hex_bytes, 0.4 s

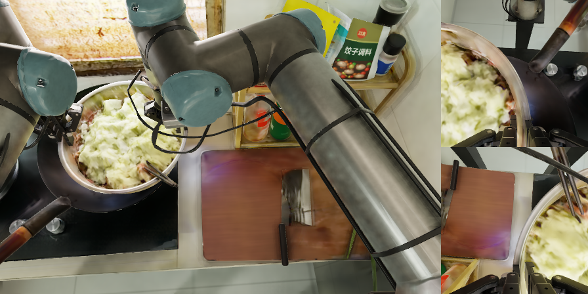R -83 570 334, 0 100 0, -99 0 -12, 10. L -333 575 305, 3 98 -22, -99 1 -13, 12. Camera 911, 0 90 45, 100 0 0

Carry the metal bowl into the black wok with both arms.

7A98ED8967FF7FB807FFF7838E087E8027FC809FFF
